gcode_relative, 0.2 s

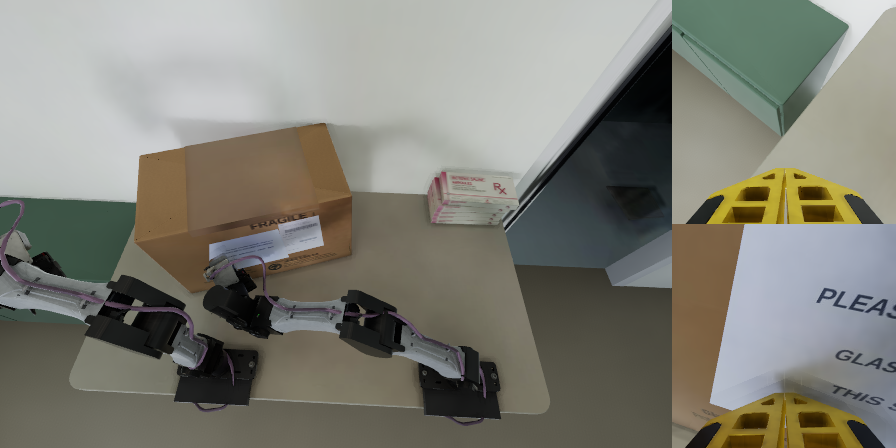R 220 312 123, 80 51 -31, 56 -82 9, 0. L 136 655 261, 51 41 -75, 64 -77 1, 0. Camera -128 6 938, 53 2 -85, 4 -100 1

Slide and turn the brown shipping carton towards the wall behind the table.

T1 G91 G1 X-8.0 Y-7.7 Z16.3 A2.0 B-0.1 C0.2 S0.0
